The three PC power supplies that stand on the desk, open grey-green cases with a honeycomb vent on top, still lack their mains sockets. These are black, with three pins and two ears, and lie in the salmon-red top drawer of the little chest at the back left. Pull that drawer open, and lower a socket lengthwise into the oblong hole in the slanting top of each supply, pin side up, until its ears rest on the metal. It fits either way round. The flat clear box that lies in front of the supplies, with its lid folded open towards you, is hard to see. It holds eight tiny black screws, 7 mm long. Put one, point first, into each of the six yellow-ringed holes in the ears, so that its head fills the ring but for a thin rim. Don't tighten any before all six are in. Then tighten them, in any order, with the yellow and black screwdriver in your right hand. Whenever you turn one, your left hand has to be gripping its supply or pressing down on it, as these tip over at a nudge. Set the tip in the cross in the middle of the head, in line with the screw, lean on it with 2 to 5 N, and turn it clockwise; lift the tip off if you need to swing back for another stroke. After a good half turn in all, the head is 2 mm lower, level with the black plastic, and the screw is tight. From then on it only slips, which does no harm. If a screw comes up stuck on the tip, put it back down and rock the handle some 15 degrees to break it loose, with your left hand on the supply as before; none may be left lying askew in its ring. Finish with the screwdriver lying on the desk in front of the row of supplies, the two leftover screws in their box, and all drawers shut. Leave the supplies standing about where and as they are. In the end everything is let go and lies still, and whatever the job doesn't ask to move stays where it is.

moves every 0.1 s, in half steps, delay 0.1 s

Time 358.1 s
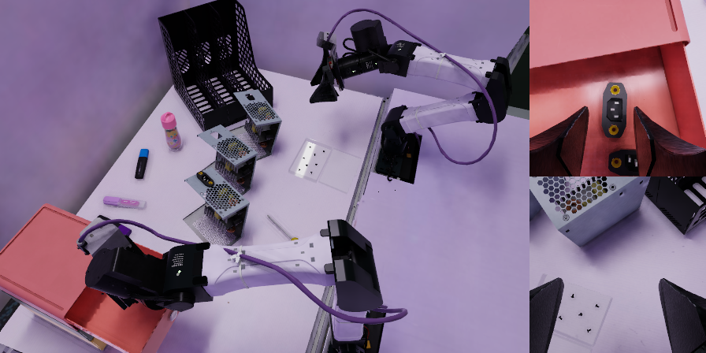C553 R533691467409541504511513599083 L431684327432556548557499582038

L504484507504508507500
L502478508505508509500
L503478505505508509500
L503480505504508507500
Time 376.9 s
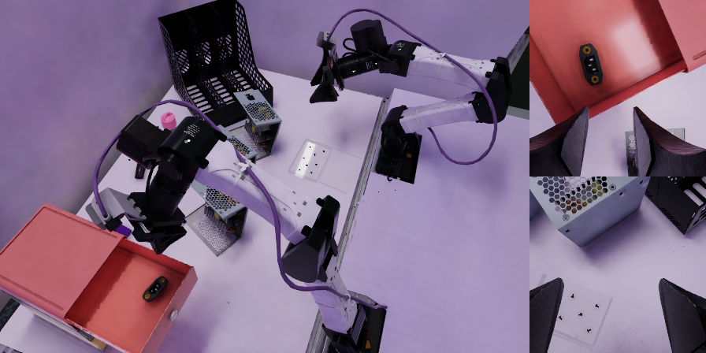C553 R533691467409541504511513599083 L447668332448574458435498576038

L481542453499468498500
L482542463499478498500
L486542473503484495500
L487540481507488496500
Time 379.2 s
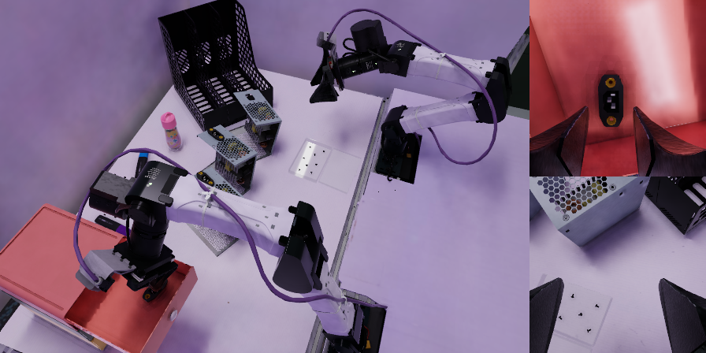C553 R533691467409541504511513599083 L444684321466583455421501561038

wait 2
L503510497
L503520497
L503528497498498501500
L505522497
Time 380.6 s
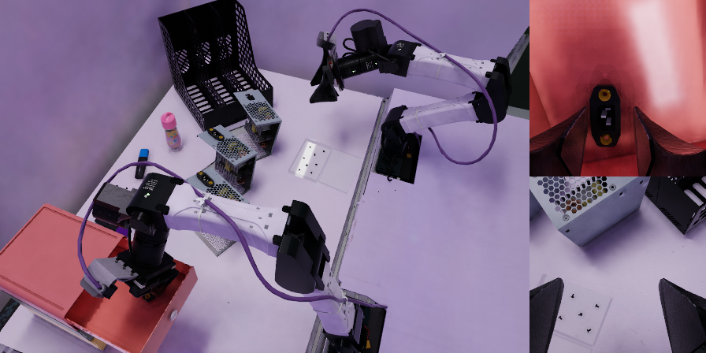C553 R533691467409541504511513599083 L444693321468583454421503561038

L507486496500498506500
L507486496
L509486495
L509488495
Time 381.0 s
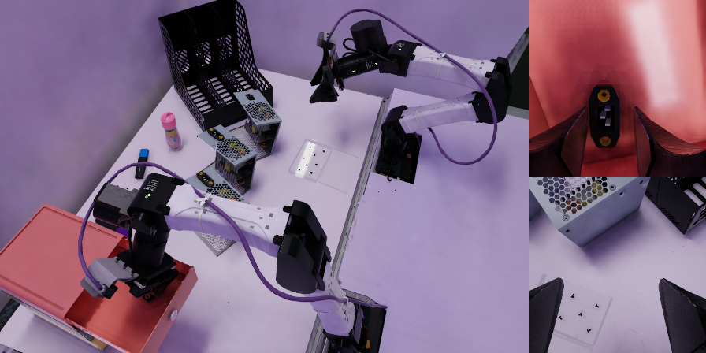C553 R533691467409541504511513599083 L444692321468583455421502561038

L505492497
hold
L500504500
L500506500
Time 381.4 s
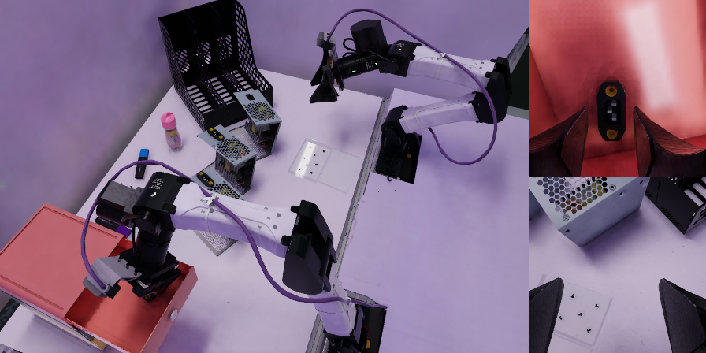C553 R533691467409541504511513599083 L445690321466582454420501561038

L500506500
L499504502
L499504502
hold
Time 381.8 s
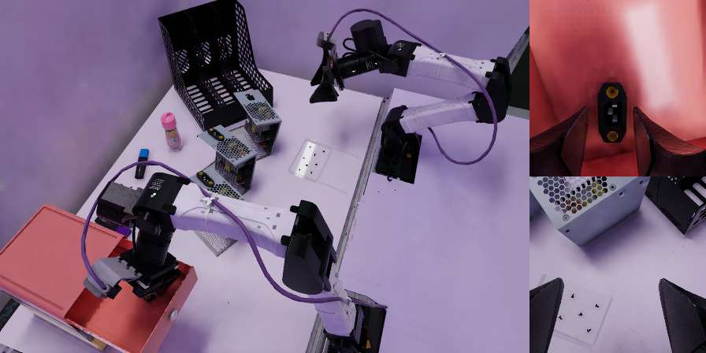C553 R533691467409541504511513599083 L445691321466582454420501560038

hold
L498502501501500498494
L498502501501500498494
L498502501501500498488
L499502502499500498488
L499502502501500498488
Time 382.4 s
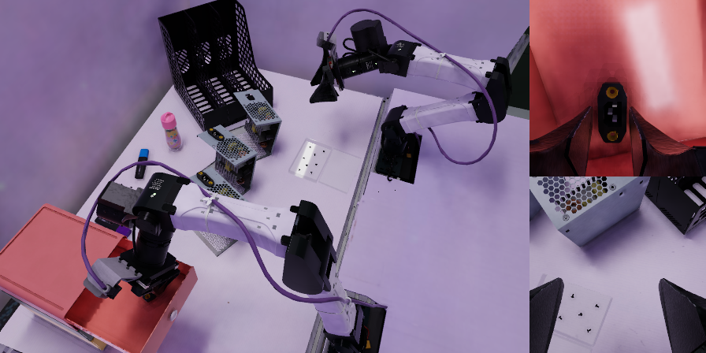C553 R533691467409541504511513599083 L445691321466582454420501560028

L501502502501500498488
L501502502499500498494
L502502501499500498494
L504502501499500498494
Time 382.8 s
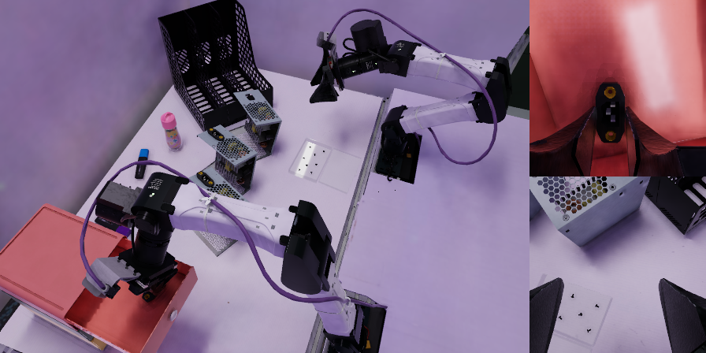C553 R533691467409541504511513599083 L444691321466582454420501560024

L504502499499500498504
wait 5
L518446489484504496500
L534388479467508494500
L544356501473532499500
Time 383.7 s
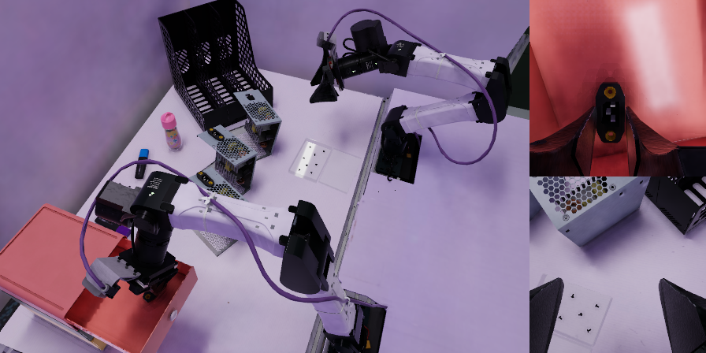C553 R533691467409541504511513599083 L445688320467582453420503560024

L559354526484556500500
L583388540495576491500
L588398549508588490500
L584410552515592496500
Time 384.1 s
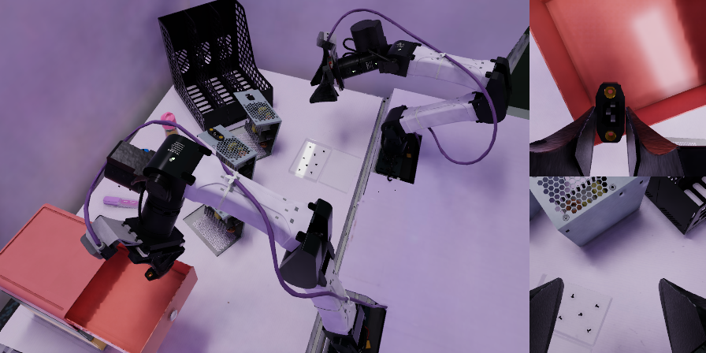C553 R533691467409541504511513599083 L451670325457579456436508576024

L580424557518596499500
L574450561515598500500
L561470566513600501500
L552486571512600505500
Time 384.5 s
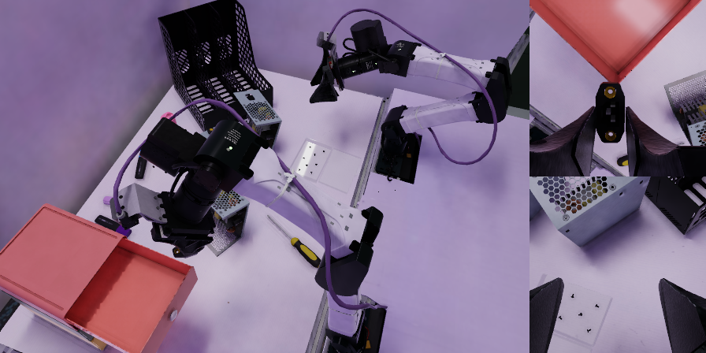C553 R533691467409541504511513599083 L467660331448584484476504597024

L547490574511600510500
L546496577512600513500
L544494579513600519500
L542504580514600523500
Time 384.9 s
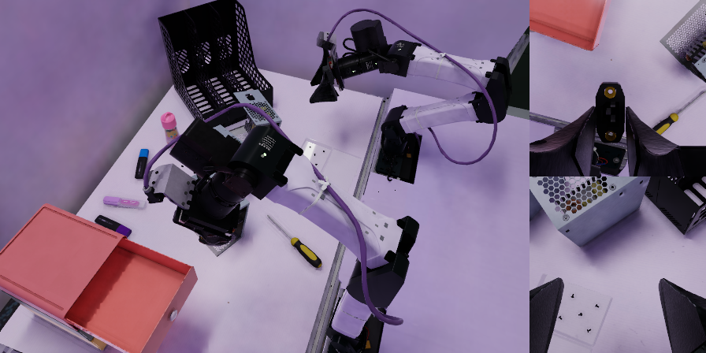C553 R533691467409541504511513599083 L476662337449586506514502599024

L541510582515600525500
L540518587516600527500
L538522593516600529500
L537530598518598530500
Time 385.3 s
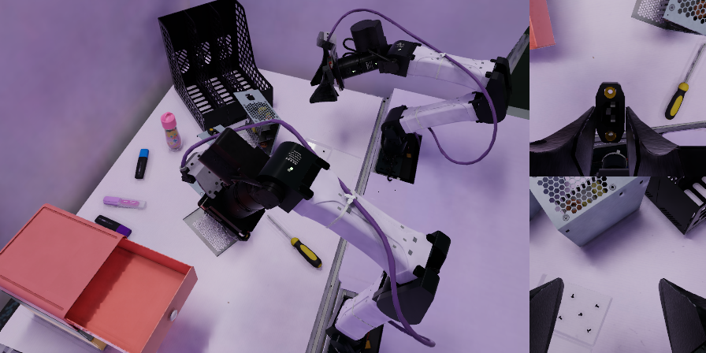C553 R533691467409541504511513599083 L487669346456584532558500581024

L538536602519596532500
L542542609521596534500
L546546616523596533500
L550556625525594531500
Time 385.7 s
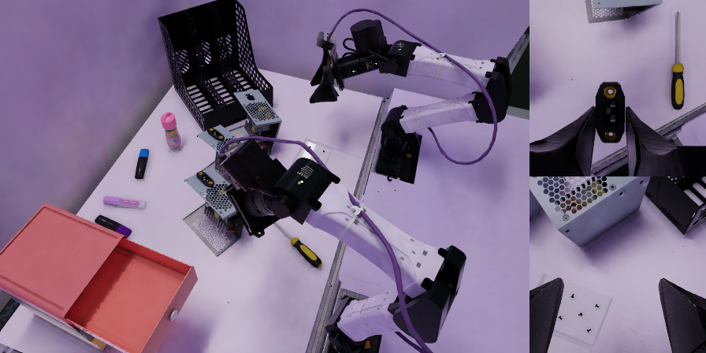C553 R533691467409541504511513599083 L495678356467582547584502554024

L554562632526592528500
L564572638525588524500
L571576642524584520500
L577580641520574513500
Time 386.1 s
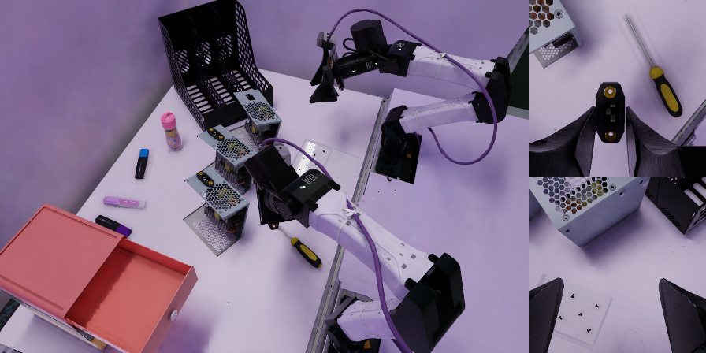C553 R533691467409541504511513599083 L506693370487580559599505515024

L579588638514566505500
L576580622510554499500
L570568607507546496500
L561550587507536496500
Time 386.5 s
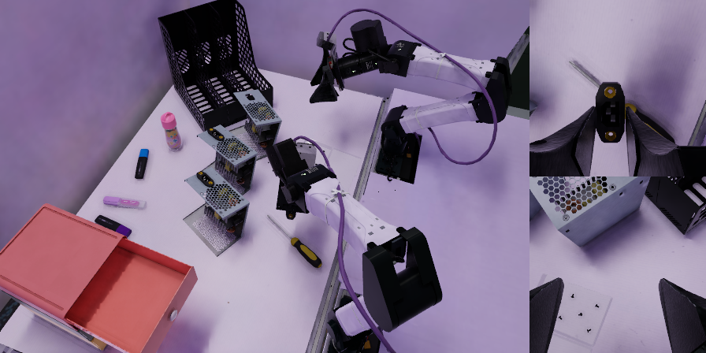C553 R533691467409541504511513599083 L521711387508583556598503482024

L553538575507530496500
L541522568512524497500
L533510568516520498500
L523502568520516499500
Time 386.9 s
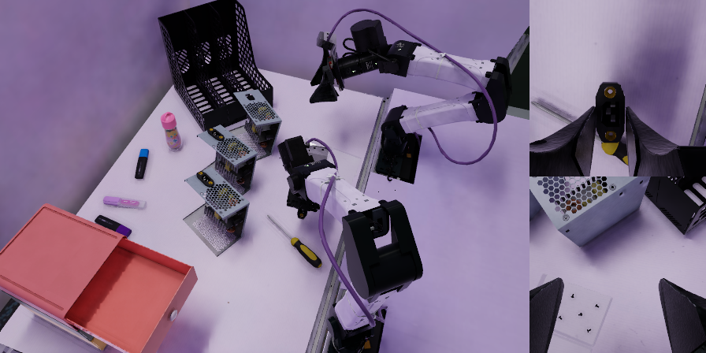C553 R533691467409541504511513599083 L528721392516586548596499471024

L518500568523514500500
L514506560522512498500
L510510553520510499500
L510516537516508498500
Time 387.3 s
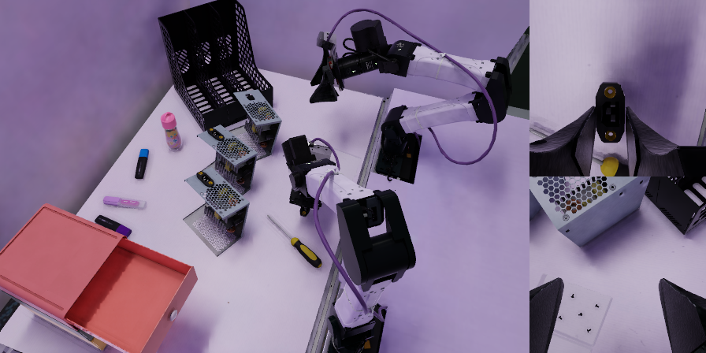C553 R533691467409541504511513599083 L529724396517586549595499469024

L514522521511508495500
L514516515511508495500
L516510512509508495500
L514502515511508495500
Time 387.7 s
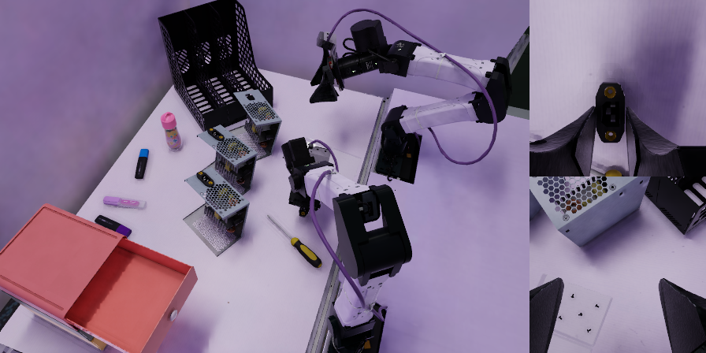C553 R533691467409541504511513599083 L529728397517586549595499468024

L513496517514508496500
L513496517514508496500
L513496517512508497500
L512494515512506497500
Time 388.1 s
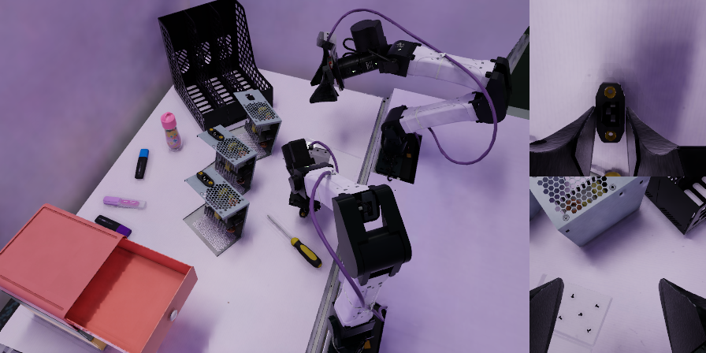C553 R533691467409541504511513599083 L530729397518585550595499468024

L509492516510506497500
L505494511508504498500
L502494506
hold
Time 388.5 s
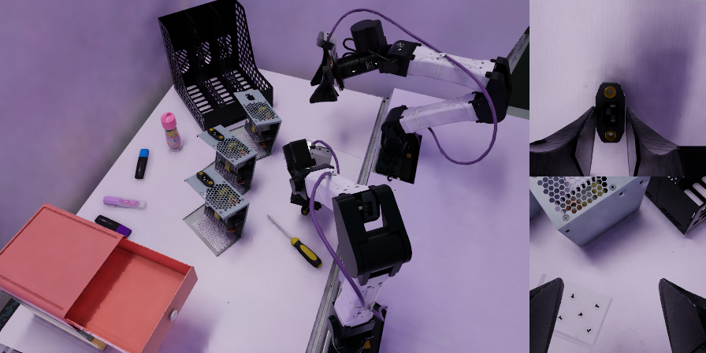C553 R533691467409541504511513599083 L531728399520582553594499465024

hold
L499500496
L497500497
L497500497
L498498499
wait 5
L499504498
L499510498
L499516498
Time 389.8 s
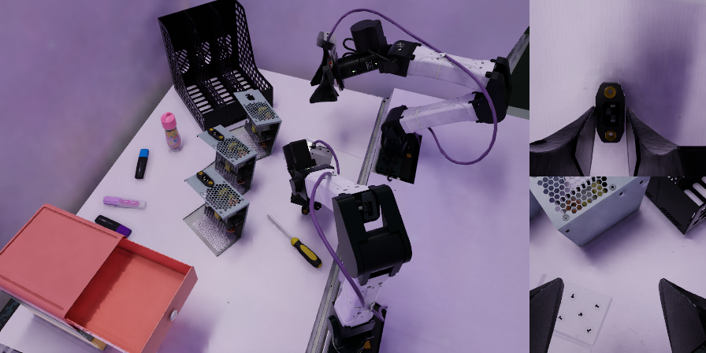C553 R533691467409541504511513599083 L531728399521582553594499465024

L498518501
L497514505
L496512507
L496510507
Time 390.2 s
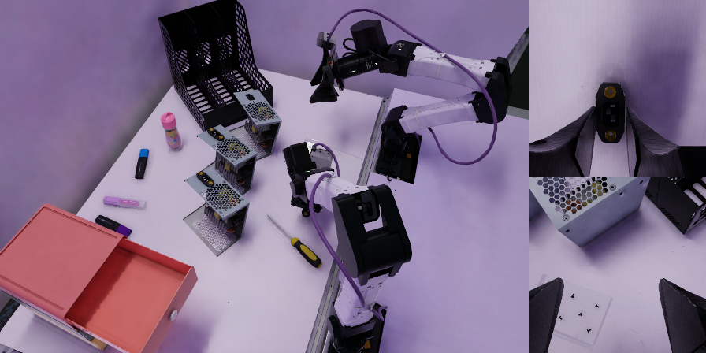C553 R533691467409541504511513599083 L531730399521582553594499465024

L497510505
L497510503
L499512502
L498512501
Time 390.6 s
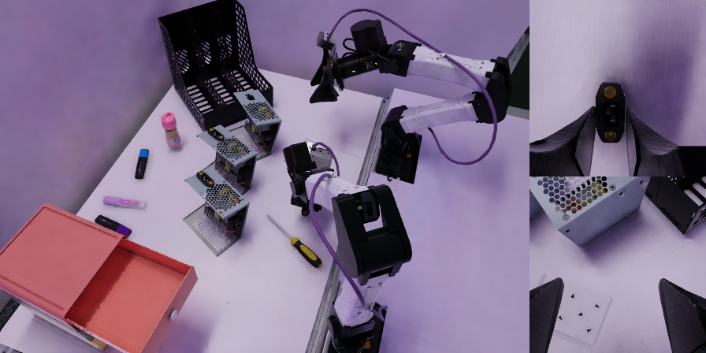C553 R533691467409541504511513599083 L531729399521582554594500465024

L500512500
L499510498
L499506498
L498504499
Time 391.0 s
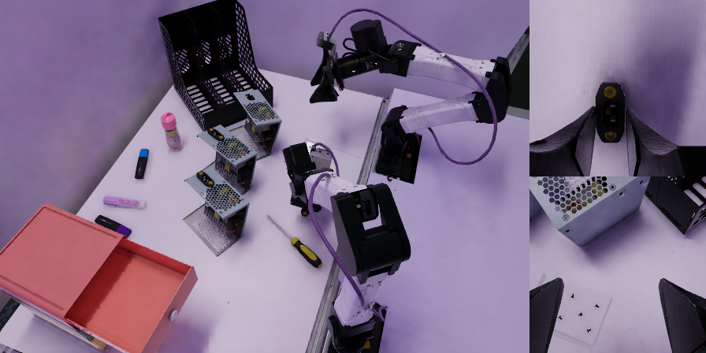C553 R533691467409541504511513599083 L531730399521582554594500465024

L499504498
L499504498
hold
L499504498
L499504498
hold
L499504498498500501515
L499504498498500501515
L499502498498500501512
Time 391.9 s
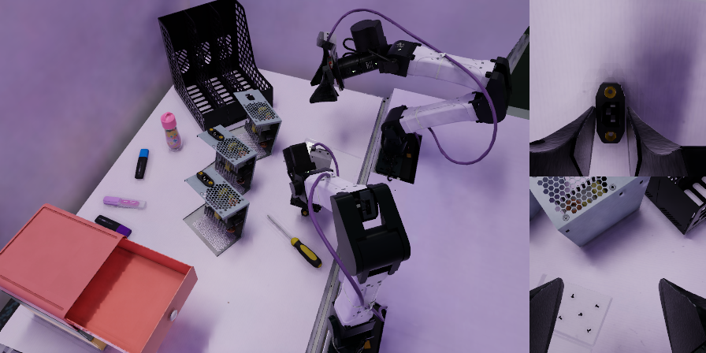C553 R533691467409541504511513599083 L531731399521582553594499465031

L498494501
L499490502
L501490502
L501490502
L501490502
L498490501
L494446479502488493500
L490402455505476486500
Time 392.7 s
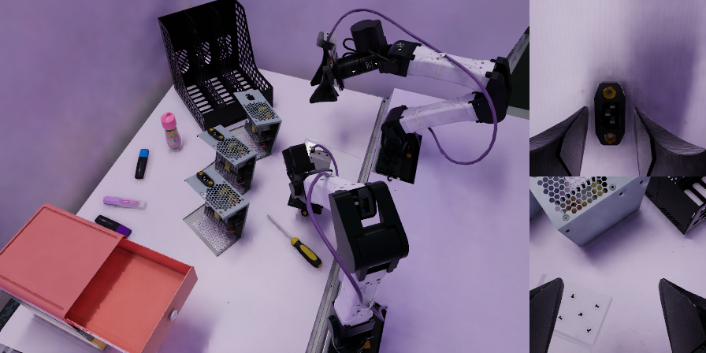C553 R533691467409541504511513599083 L531732399520583552594499465038

L463384423521454484500
L439392403536438480500
L431434367536432478500
L438464355533434475500
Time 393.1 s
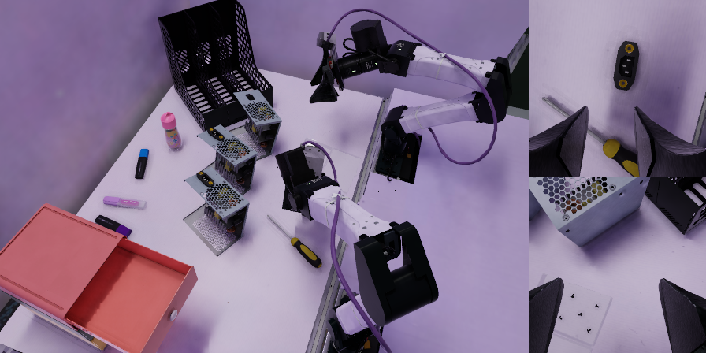C553 R533691467409541504511513599083 L523714387509574566599500486038

L440464363535440482500
L441458367538444488500
L439452372540448495500
L436452376541450499500
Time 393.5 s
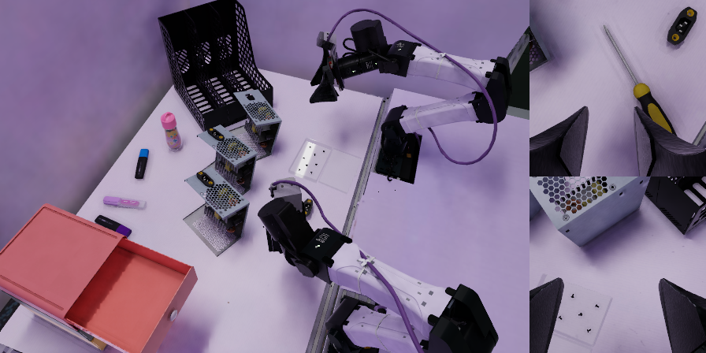C553 R533691467409541504511513599083 L509706363481559579597498525038

L427448375540452510500
L421444376538454517500
L416442371533452522500
L415440370530452525500
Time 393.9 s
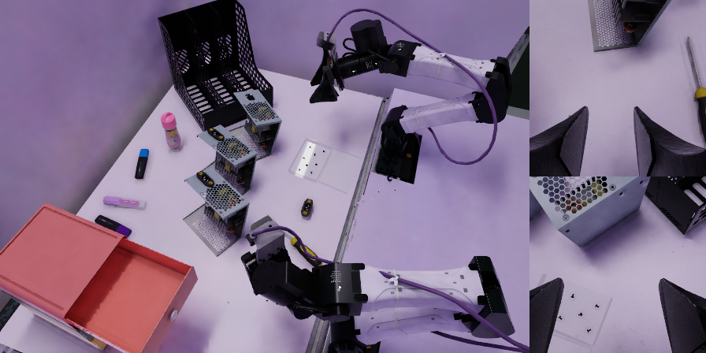C553 R533691467409541504511513599083 L493696339446541573580500560038

L418442379524456527500
L420446387519460526500
L434456410514468521500
L446462423511474518500
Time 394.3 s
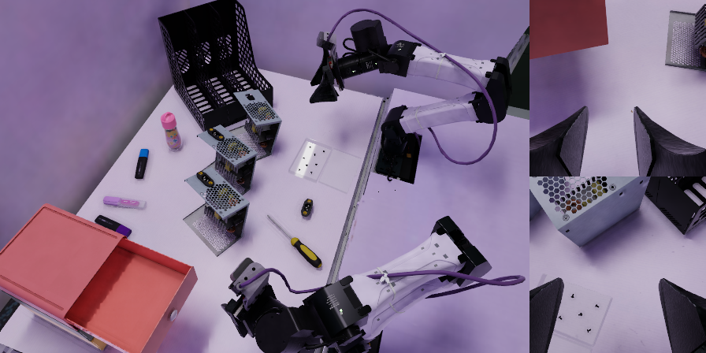C553 R533691467409541504511513599083 L481690318422528556559501581038

L457470441508480514500
L464476452507484512500
L468480457507484511500
L468482457506484509500
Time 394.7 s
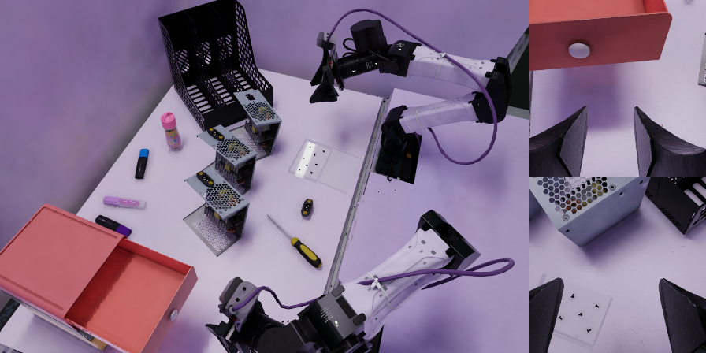C553 R533691467409541504511513599083 L475685308414520546548503588038

L464488460506484507500
L460494465505484505500
L462504483504490501500
L469510500505496497500
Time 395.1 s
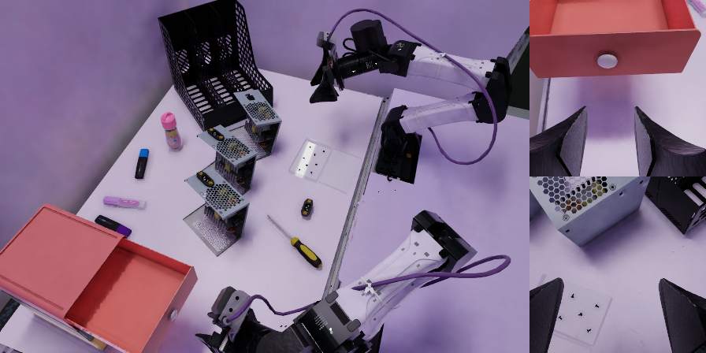C553 R533691467409541504511513599083 L470684303410517541542502591038

L479510506
L486504504
L489502497
L491502496
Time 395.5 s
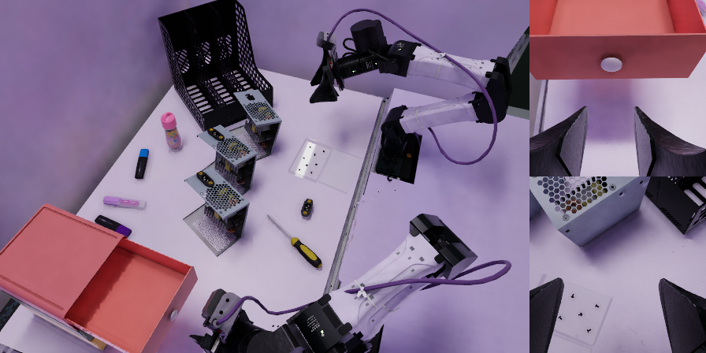C553 R533691467409541504511513599083 L469685304411519542542501591038

L491502496
L493502498
L496500499
hold
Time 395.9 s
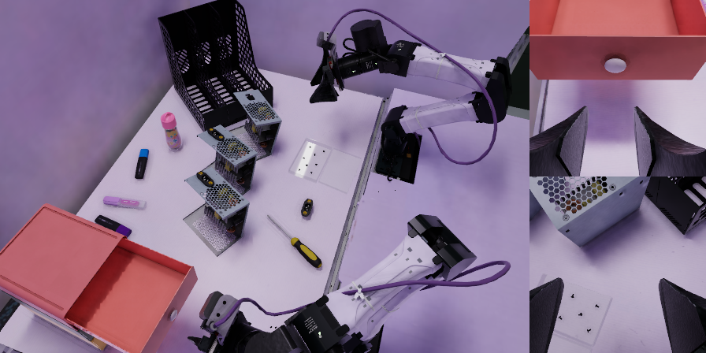C553 R533691467409541504511513599083 L468686304411519541541499591038

hold
hold
hold
hold
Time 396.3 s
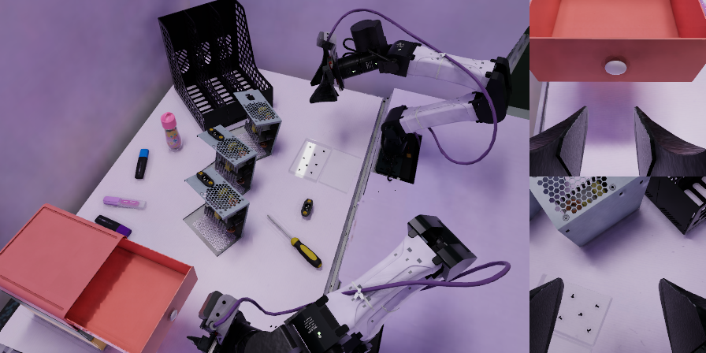C553 R533691467409541504511513599083 L468685304411518541541499591038

L471494506499496504500
L439488512498490507500
L430490519498492507500
L436488515497492505500
L441476503496490509500
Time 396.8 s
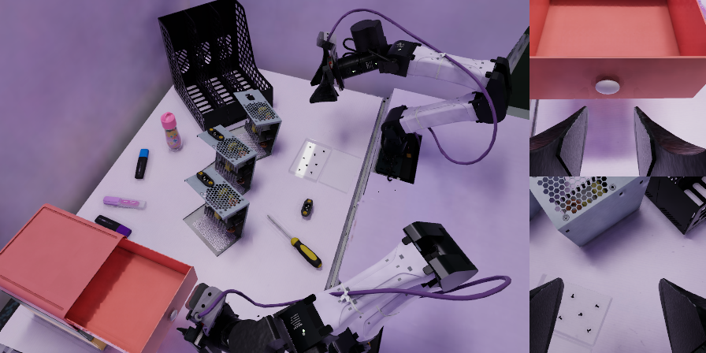C553 R533691467409541504511513599083 L460689309412520542543497590038

L440462502495490514500
L425460512495492514500
L412464518497492511500
L392466529497492511500
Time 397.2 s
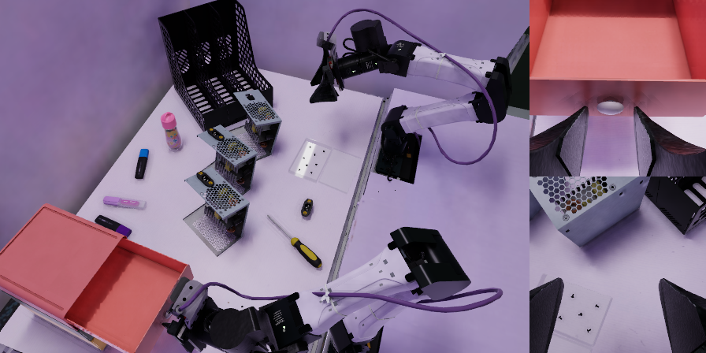C553 R533691467409541504511513599083 L452689312411520540541498591038

L383468536499492511500
L380470539498494509500
L382472540498494509500
L397470534498496509500
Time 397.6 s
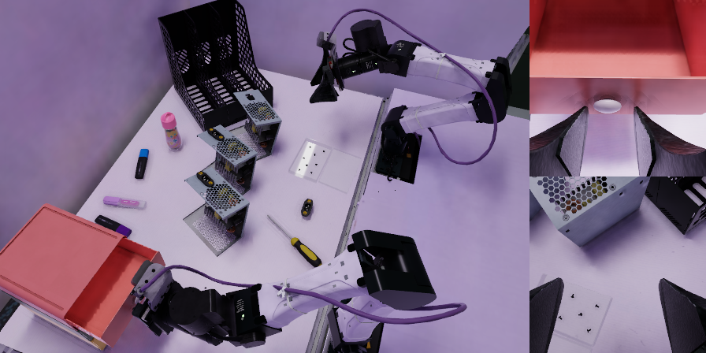C553 R533691467409541504511513599083 L437690319411522541541498591038

L411472530498498509500
L432470523500498508500
L445470519501500510500
L461470510501498510500
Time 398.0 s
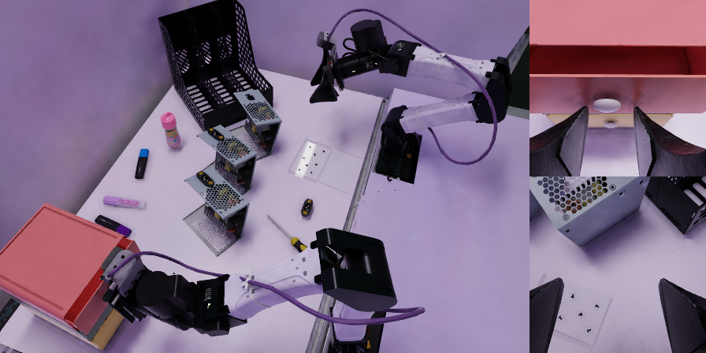C553 R533691467409541504511513599083 L425690325412523541542498591038

L473470507501500510500
L477468506501500510500
L479468506499500511500
L481468505499500511500
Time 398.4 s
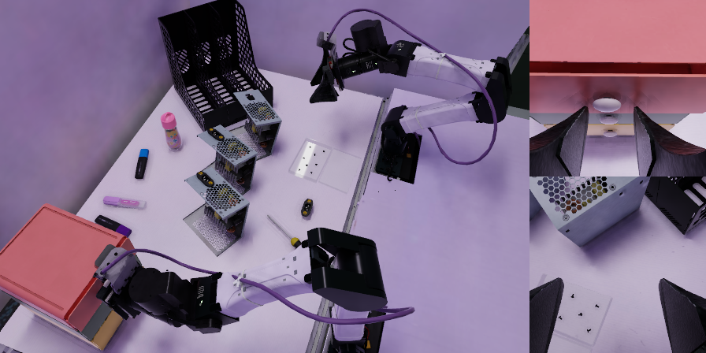C553 R533691467409541504511513599083 L422691326412523541542498591038

L484468502499500511500
L486468502499500511500
L486468502499500511500
L486470502500500508500
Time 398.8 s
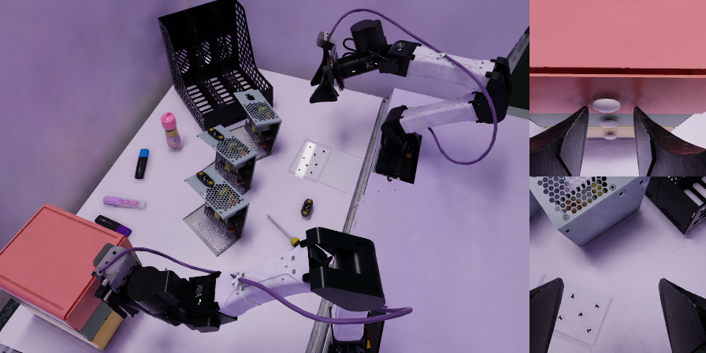C553 R533691467409541504511513599083 L421690326411522541542499591038

L490478501500500506500
L496488499
hold
hold
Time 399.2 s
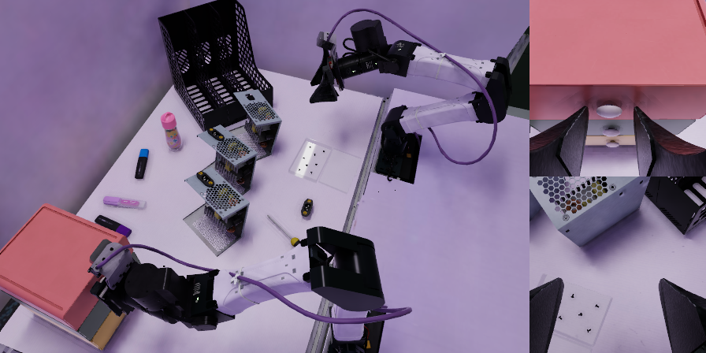C553 R533691467409541504511513599083 L420687326411519541542500591038

hold
R503524458507478486460 L509498495
R504550416516456473460 L518498491
R500560378520438468465 L537498482
R495562365524430467492 L557498474
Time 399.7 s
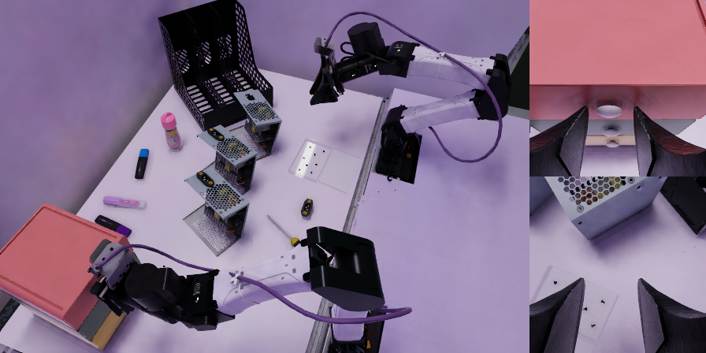C553 R532695457413547490494510599043 L420687326411519541542500591038

R494554371526430472495 L580500468
R490544376527432478500 L591502461
R490536376528430482500 L587506462
R491536374527428484500 L581516470
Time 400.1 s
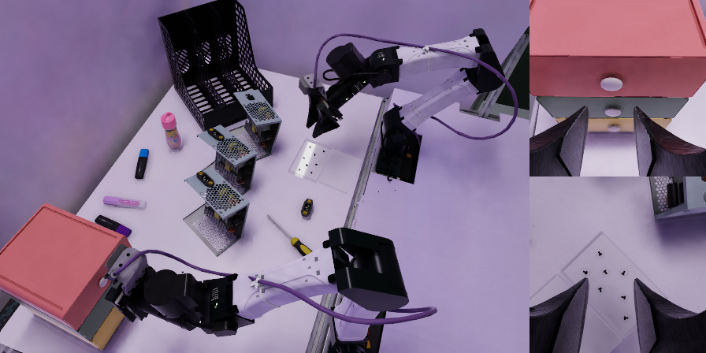C553 R532706435432564464457505590038 L430683321410516540540501592038

R492534378527426486500 L563524479498504494500
R494536379525426487500 L552532486499506490500
R495534389524432489500 L537534492499504490500
R499532397522436490500 L532536496499504490500
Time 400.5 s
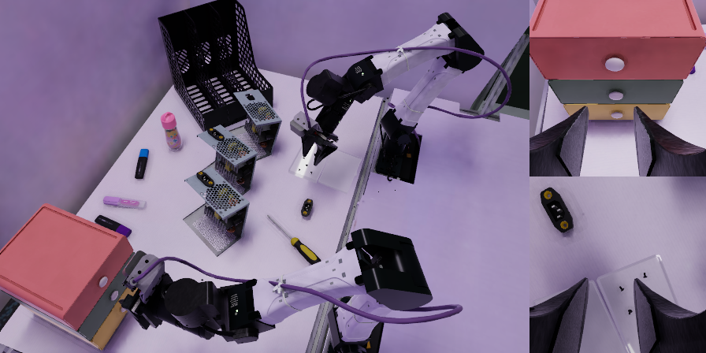C553 R531713418452573452430501571038 L435682319410514540541502591038

R502524415516448491500 L529536499499504488500
R502518429514454492500 L526532497499502490500
R503512443511462495500 L524530498499502490500
R505508451509466494500 L524530496499502490500
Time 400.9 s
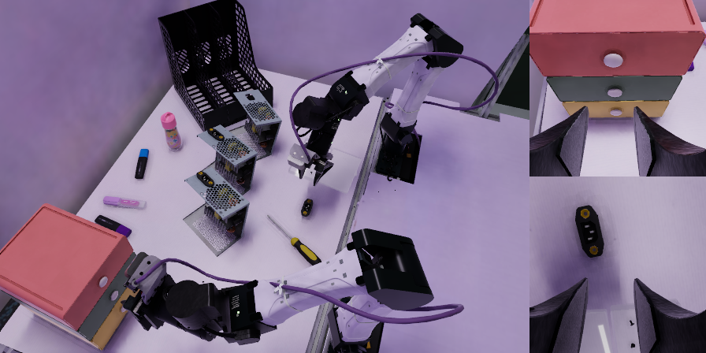C553 R529718404470580449413499550038 L436683319410515541542502591038

R506508453505470497500 L522528496499502490500
R504508451503472497500 L516522498500500492500
R503516458501478498500 L508516500500500494500
R500520463499482498500 L504510501
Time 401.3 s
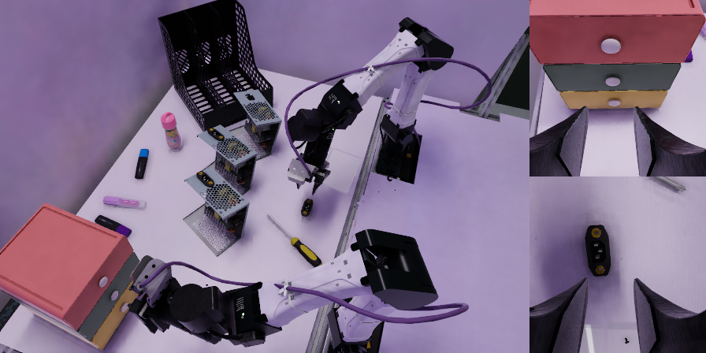C553 R528721398476582448408499540038 L439686318411518541542500591038

R506524476499488496500
R508522483499492496500
R509514487497492497500
R511508489497492497500
